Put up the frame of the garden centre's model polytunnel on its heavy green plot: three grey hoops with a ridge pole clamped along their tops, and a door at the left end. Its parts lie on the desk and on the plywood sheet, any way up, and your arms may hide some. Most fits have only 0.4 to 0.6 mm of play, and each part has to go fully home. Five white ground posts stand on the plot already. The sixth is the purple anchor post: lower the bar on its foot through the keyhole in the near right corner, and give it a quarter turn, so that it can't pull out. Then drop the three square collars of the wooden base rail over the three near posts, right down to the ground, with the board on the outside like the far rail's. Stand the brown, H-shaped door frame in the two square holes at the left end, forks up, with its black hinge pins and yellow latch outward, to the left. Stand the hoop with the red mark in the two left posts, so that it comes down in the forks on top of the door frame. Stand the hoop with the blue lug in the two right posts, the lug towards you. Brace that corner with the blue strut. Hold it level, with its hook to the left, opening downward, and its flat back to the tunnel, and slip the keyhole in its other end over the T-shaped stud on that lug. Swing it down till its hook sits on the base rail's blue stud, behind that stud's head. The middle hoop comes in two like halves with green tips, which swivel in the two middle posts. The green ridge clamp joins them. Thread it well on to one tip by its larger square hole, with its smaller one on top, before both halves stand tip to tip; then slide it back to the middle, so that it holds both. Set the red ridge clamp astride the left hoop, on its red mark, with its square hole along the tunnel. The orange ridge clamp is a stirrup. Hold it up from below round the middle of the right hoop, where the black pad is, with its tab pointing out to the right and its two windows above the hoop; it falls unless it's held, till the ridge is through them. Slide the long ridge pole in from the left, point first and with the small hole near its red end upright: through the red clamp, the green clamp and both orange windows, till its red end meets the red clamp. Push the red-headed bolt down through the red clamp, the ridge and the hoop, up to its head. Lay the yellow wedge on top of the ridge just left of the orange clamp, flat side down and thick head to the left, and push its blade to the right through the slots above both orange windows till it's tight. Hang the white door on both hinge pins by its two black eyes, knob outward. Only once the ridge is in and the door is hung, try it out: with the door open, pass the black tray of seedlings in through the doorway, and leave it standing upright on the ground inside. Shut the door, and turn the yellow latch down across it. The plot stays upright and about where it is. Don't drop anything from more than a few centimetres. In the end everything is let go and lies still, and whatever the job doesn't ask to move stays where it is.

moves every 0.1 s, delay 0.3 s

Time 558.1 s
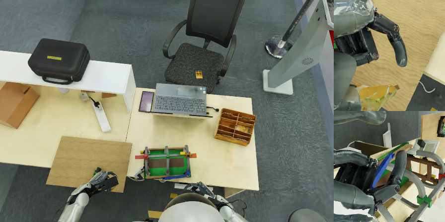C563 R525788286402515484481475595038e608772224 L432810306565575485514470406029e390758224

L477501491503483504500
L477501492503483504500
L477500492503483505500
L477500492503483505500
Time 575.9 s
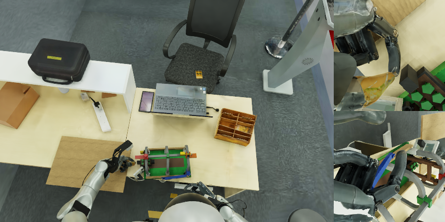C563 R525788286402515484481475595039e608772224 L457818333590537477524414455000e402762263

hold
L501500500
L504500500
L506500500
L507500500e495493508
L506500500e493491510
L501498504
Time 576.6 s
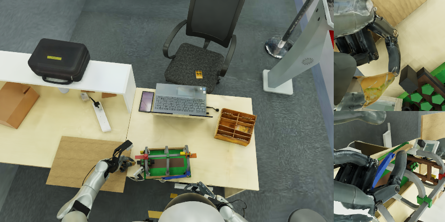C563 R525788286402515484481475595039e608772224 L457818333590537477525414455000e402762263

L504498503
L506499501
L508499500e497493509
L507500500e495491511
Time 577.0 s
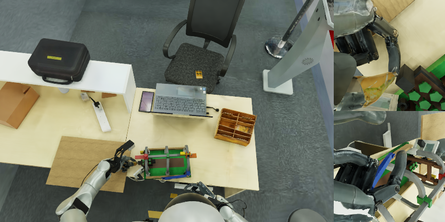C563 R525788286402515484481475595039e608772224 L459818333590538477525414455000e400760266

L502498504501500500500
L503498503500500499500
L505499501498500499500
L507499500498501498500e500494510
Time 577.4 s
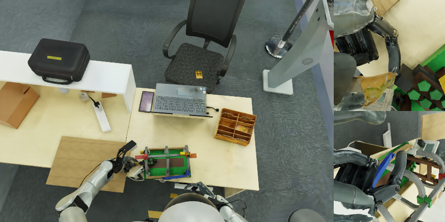C563 R525788286402515484481475595039e608772224 L462818333590537477524414455000e400758268

L507500500e499492511
L503499504500500500500
L504498503498500499500
L506499501497500498500
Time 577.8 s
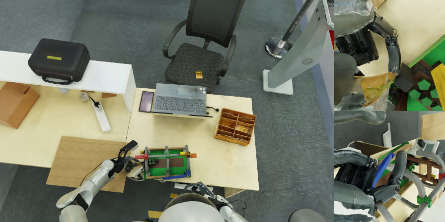C563 R525788286402515484481475595039e608772224 L464818333591534475522412457000e400757270

L507499501498501498500e502494510
L507499500498501498500e500493511
L501498504
L499499503
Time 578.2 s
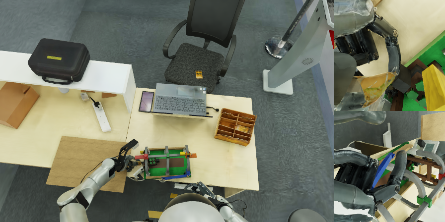C563 R525788286402515484481475595039e608772224 L466818333591532474520411460000e401756273

hold
hold
hold
L503500499
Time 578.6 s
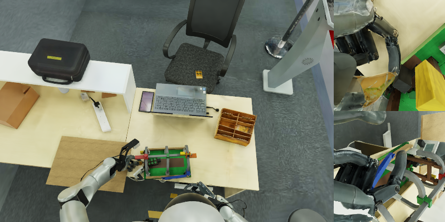C563 R525788286402515484481475595039e608772224 L467818334591531474519410461000e401755275

L505499498499500498500
L506499497499500497500
L505500497
L505501498499501497500e501496506
L506501500498501496500e503495509
L505498504
L507498503499501498500
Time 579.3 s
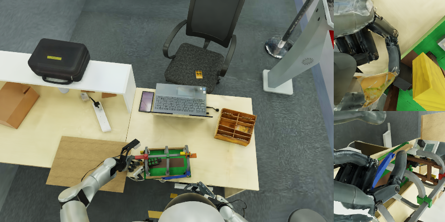C563 R525788286402515484481475595039e608772224 L469818333592528473516409462000e402755275

L506500501499501497500
L505500501
L506499502499501498500
L507499502498501498500
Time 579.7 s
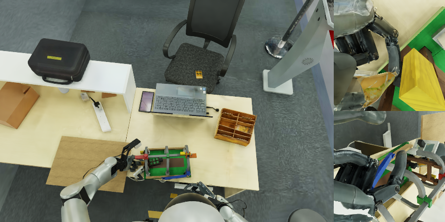C563 R525788286402515484481475595039e608772224 L470818333593524472513408463000e403754278

L507499503498501498500
L506499502
L506499502499500499500
L507499502498500499500
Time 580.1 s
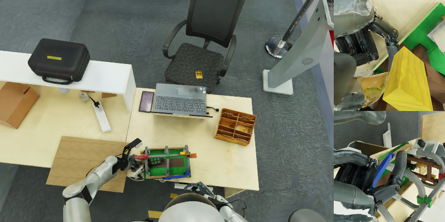C563 R525788286402515484481475595039e608772224 L472818334593521470510407465000e405754279

L507499502498501498500
L507499502
L506499502499501499500
L504499501
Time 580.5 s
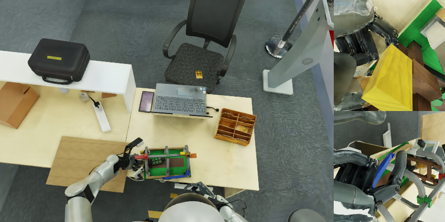C563 R525788286402515484481475595039e608772224 L474818335593519469508406467000e407754280

L502499501
hold
hold
hold
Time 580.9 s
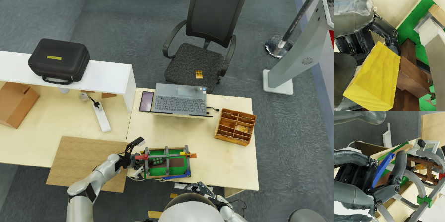C563 R525788286402515484481475595039e608772224 L476818335593517468507405468000e409754281

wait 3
R497499504494503503500 L487500497504498505500
R494497507489507507500 L473500495508496510500
R492497507487508509500 L461503494508496511500
R491497506487508508500 L459504495507497509500
R492497507487508508500 L461502496508499507500
R492496507486508509500 L462500496509500505500
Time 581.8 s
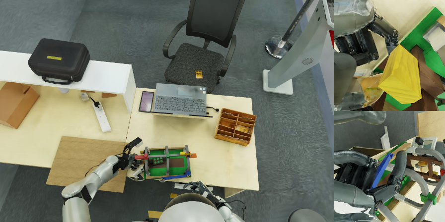C563 R523787288401507489488484598039e605773223 L470816335592527473515409462000e403753278

R492497507487508508500 L468489491508499501500
R492497506488508508500 L475479485505497499500
R495498504492505505500 L483485489503497499500
R498499501497502502500 L485484487500496498500
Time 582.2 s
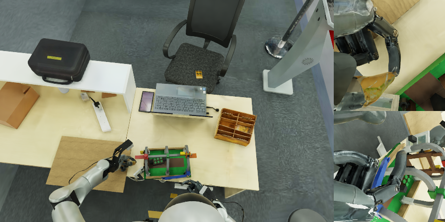C563 R520786291400495501501504600039e599775219 L457815333590536478522416451000e393749273

L487477483497494496500
L484474480497494496500
L488486486498496499500
L489486486498495498500
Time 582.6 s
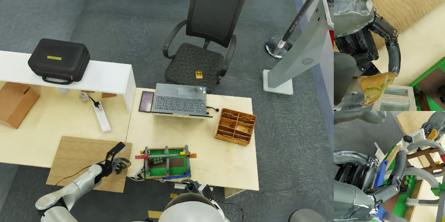C563 R518786292401489507506513599039e595776217 L451806329593533484521416449000e383745266

L490478481496492494500
L487476479496492494500
L488477477495490494500
L490476475495487492500
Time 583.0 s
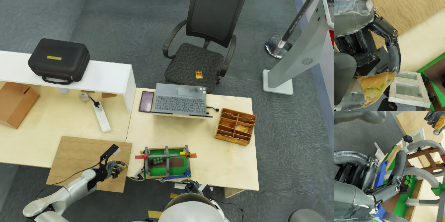C563 R518786292401489508506513599039e594776217 L448797323596526490519413454000e376739260

L493487481496492495500e491491479
L495492483495492495500e495497479
L500491478493488491500
L503495476492487490500
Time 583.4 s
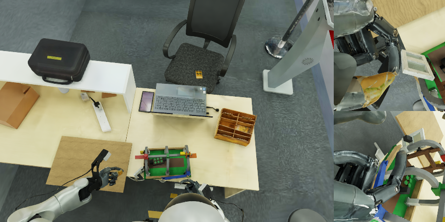C563 R518786292401489508506513599039e594776217 L445786315599515504515409461000e370731252

L505500479493487490500
L512509478491486489500
L516512481491486488500
L520515488493486487500
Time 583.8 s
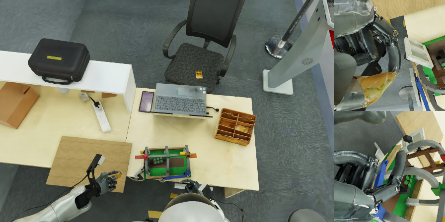C563 R518786292401489508506513599039e594776217 L445780310598503520509406468000e370733242

L522519492493486488500
L524524496494487489500e543543471
L526527500495488490500e550542472
L522523499495490491500
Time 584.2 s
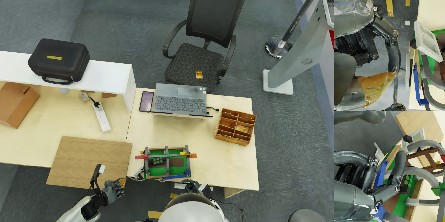C563 R518786292401489508506513599039e594776217 L451785305592490539499402479000e378746230

L522521502496492492500
L522526505497493494500
L522525506497493494500e546522488
L515515505499495496500e540516485
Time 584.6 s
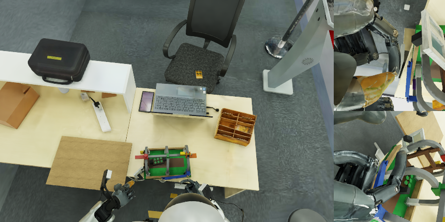C563 R518786292401489508506513599039e594776217 L459795305583483553489402485000e394760222

L510515501498496496500
L506517501498498498500
L504516502499498499500e522506494
L504512502e524506493
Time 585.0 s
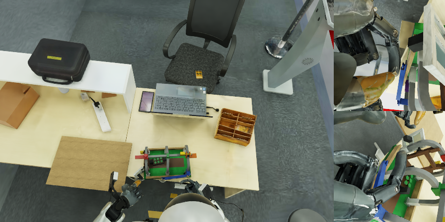C563 R518786292401489508506513599039e594776217 L466804307577479560484402487000e408767218

L505511499
L503509500499499499500
L501506501
L501505501e513502496
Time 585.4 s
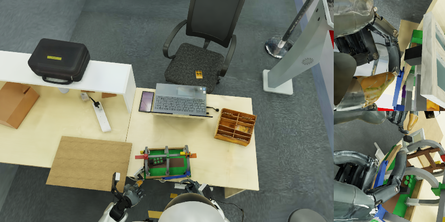C563 R518786292401489508506513599039e594776217 L468810308576479562483402487000e415769217

L501505501500499499500e515502496
L503506499
L502506499
L501504500
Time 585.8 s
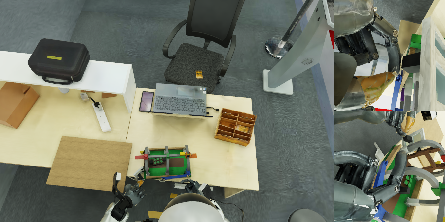C563 R518786292401489508506513599039e594776217 L468812308575478562482402487000e418770217

hold
hold
hold
hold
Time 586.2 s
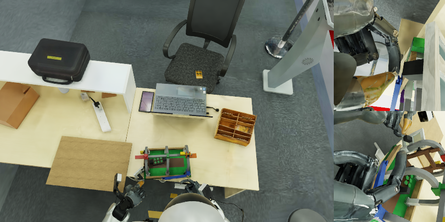C563 R518786292401489508506513599039e594776217 L469814308574478563481402488000e421770217

L491500505497493501500
L481500510494487502500
L478499512495490501500
L479500513498495500500e504502503
L480500517e502503509
L484500520
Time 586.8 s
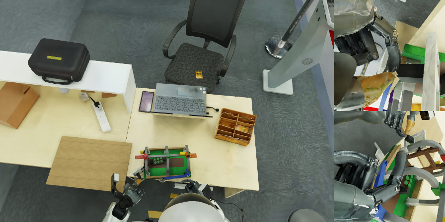C563 R518786292401489508506513599039e594776217 L464814311568483572484402491000e423771217

L488499525
L490499527
L495498526
L499499522
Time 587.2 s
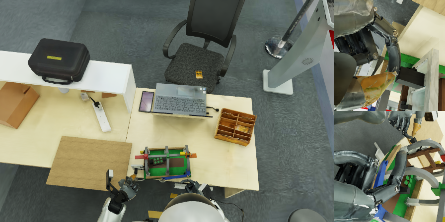C563 R518786292401489508506513599039e594776217 L457815318565484574484402492000e423772220

L501499518
L501499510
L502499508
L503501508
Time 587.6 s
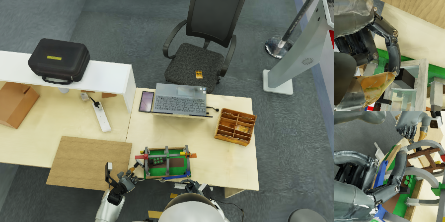C563 R518786292401489508506513599039e594776217 L455815327565483574485402491000e423773229

L504500508
L504500506
L503500505
L502500505
